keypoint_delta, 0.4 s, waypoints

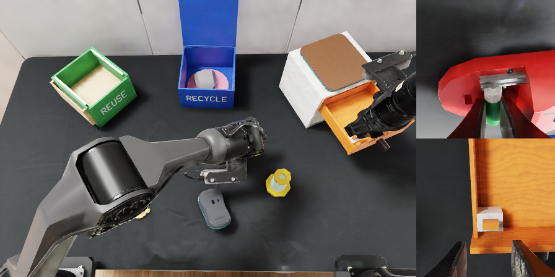R 301 548 289, -5 99 13, 92 0 39, 31. L 23 691 335, -12 90 42, -99 -9 -10, 10. Camera 718, -3 90 44, 100 3 0

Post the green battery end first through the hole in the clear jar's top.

R500500499496500499505499502 L498469499507501500494500498
